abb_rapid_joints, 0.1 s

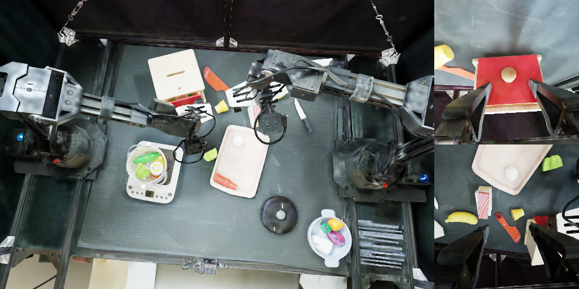R joints -18 6 0 1 78 -126, 121 -73 185, 2 8 -100, -34 94 7, 62. L joints 3 18 16 36 72 57, 149 117 77, 55 19 -81, -33 94 0, 61. Camera -185 -8 854, 27 2 -96, 7 -100 0
T_ROB_R: MoveAbsJ [-17.6,5.9,0.1,0.8,78.2,-126.4], vmax, fine, tool0;
T_ROB_R: g_MoveTo 61.6;
T_ROB_L: MoveAbsJ [3.2,17.6,16.3,36.3,71.6,57.0], vmax, fine, tool0;
T_ROB_L: g_MoveTo 60.8;

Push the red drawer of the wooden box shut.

T_ROB_R: g_MoveTo 62.3;
T_ROB_L: MoveAbsJ [5.7,16.1,17.1,37.6,70.6,58.1], vmax, fine, tool0;
T_ROB_L: g_MoveTo 62.2;
